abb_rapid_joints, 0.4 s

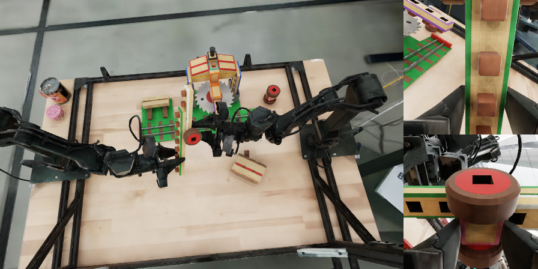R joints 2 95 37 64 7 -62, 3 -5 244, 7 99 11, 47 -12 87, 31. L joints -17 87 32 38 -29 -33, -50 48 169, 19 -95 -25, -86 -28 42, 31. Camera -261 -15 890, 36 -2 -93, -9 -100 -2
T_ROB_R: MoveAbsJ [2.3,94.7,37.2,64.0,6.6,-61.5], vmax, fine, tool0;
T_ROB_R: g_MoveTo 31.2;
T_ROB_L: MoveAbsJ [-17.0,87.3,31.9,38.4,-28.9,-33.4], vmax, fine, tool0;
T_ROB_L: g_MoveTo 31.5;

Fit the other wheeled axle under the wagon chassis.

T_ROB_R: MoveAbsJ [2.1,94.5,37.2,63.6,6.4,-61.4], vmax, fine, tool0;
T_ROB_R: g_MoveTo 45.5;
T_ROB_L: MoveAbsJ [-17.0,87.3,31.9,38.2,-28.9,-33.4], vmax, fine, tool0;
T_ROB_L: g_MoveTo 0.5;
